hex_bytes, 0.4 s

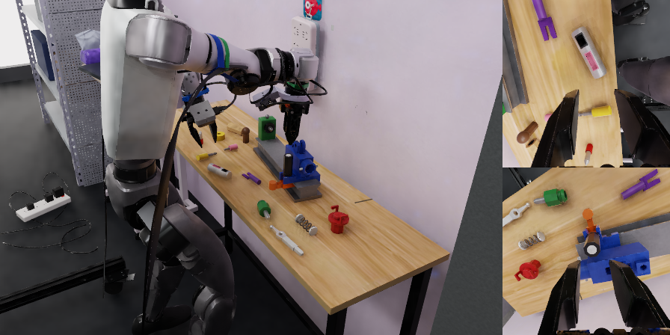R 88 436 929, -9 99 -11, -7 10 99, 28. L -111 497 1040, 26 96 -7, -91 22 -34, 34. Camera 585, 0 48 88, 100 0 0

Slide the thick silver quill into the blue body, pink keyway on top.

7F880B803801800801A3679382C91A7108692E4926
